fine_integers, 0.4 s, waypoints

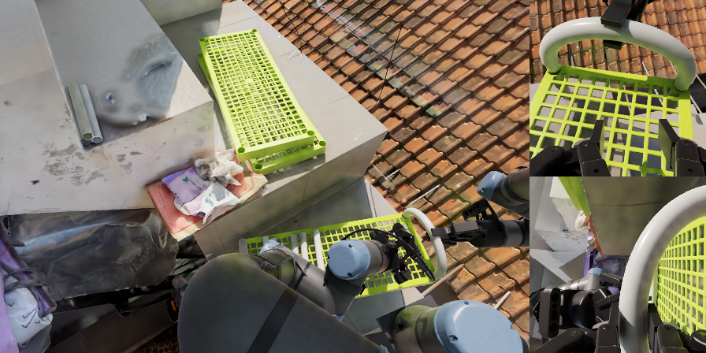R 209 -476 155, 35 94 0, 0 0 -100, 24. L 196 -365 135, -1 -72 -69, -100 1 0, 49. Camera 98 57 911, 51 -18 -84, -35 -94 -1
20914,-47593,15498,-15515,2742,-2798,2403,19562,-36504,13548,17373,-17500,7407,4854

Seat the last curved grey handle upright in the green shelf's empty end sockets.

20888,-47463,15097,-15394,2793,-2734,0,19526,-36548,13558,17393,-17487,7363,4777
